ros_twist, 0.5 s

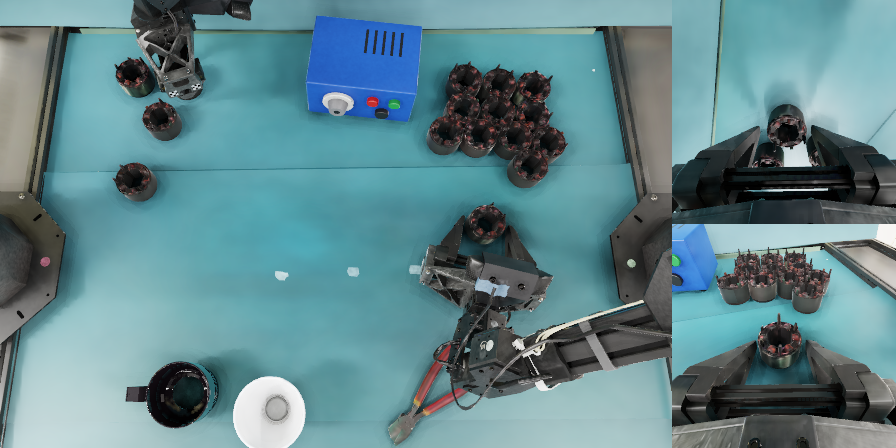R 54 -202 15, 92 -24 -31, -25 -97 2, 59. L 285 224 35, 1 -1 -100, -94 -34 -1, 63. Camera -129 3 677, 28 0 -96, 0 -100 0

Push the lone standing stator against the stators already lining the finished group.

right_twist: {linear: {x: -0.028, y: 0.006, z: 0.004}, angular: {x: 0.04, y: 0.10, z: -0.01}}
right_gripper: {position: 0.028}
left_twist: {linear: {x: 0.000, y: 0.000, z: -0.002}, angular: {x: 0.00, y: 0.00, z: 0.00}}
left_gripper: {position: 0.064}
